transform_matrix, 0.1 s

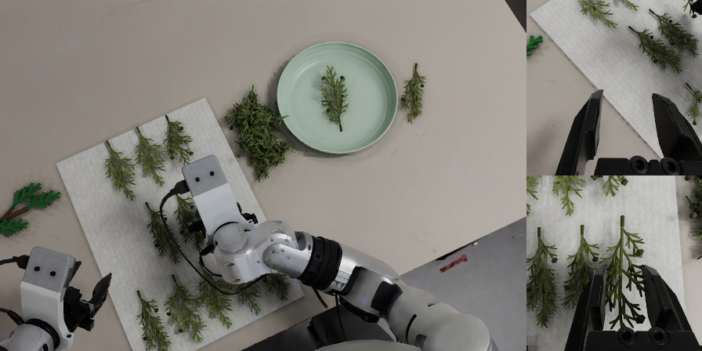R 328 42 42, 66 3 -75, 5 -100 0, 29. L 283 230 88, 55 -49 -67, -66 -75 1, 42. Camera 89 54 926, 27 -11 -96, -36 -93 0
right matrix: 0.752 0.048 0.658 0.328 0.034 -0.999 0.034 0.042 0.659 -0.003 -0.752 0.042; gripper: 0.029
left matrix: 0.507 -0.663 0.551 0.283 -0.442 -0.749 -0.494 0.230 0.740 0.006 -0.673 0.088; gripper: 0.042

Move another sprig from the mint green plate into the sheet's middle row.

right matrix: 0.749 0.043 0.661 0.329 0.033 -0.999 0.027 0.040 0.662 0.002 -0.750 0.029; gripper: 0.000
left matrix: 0.507 -0.662 0.552 0.283 -0.440 -0.749 -0.494 0.230 0.741 0.007 -0.671 0.088; gripper: 0.043
